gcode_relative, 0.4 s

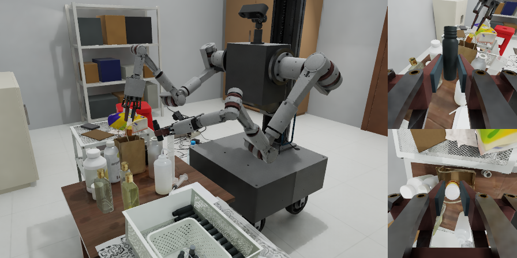R 618 -188 270, 26 -1 -97, -96 -10 -26, 23. L 621 146 308, 32 -87 -39, -93 -36 3, 22. Camera 1051 1022 672, -52 -78 -34, -83 55 0

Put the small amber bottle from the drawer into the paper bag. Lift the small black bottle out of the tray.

T1 G91 G1 X10.4 Y7.0 Z1.1 A1.1 B0.8 C-2.4 S16.7
T2 G91 G1 X2.5 Y-113.8 Z-3.0 A-5.2 B-15.0 C-8.0 S14.5
